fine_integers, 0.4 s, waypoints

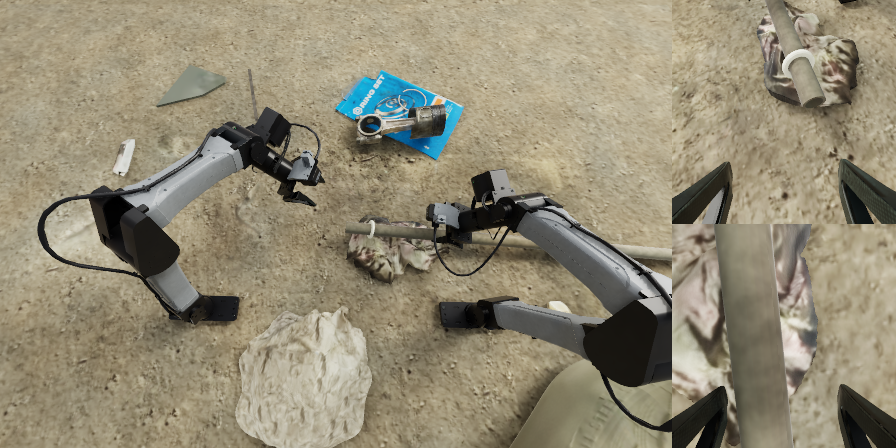R 242 -290 75, 6 40 -91, 99 -14 1, 73. L 317 68 162, -21 -73 -65, -96 28 0, 71. Camera 51 0 722, 30 2 -96, 2 -100 -1
24228,-29026,7490,-21409,-18569,-4635,7284,31741,6806,16216,14253,-18983,6495,7139

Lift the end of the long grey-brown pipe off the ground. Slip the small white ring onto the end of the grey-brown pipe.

22299,-30978,7164,-21625,-19067,-2871,7405,31741,6806,16216,14341,-18860,6423,7230
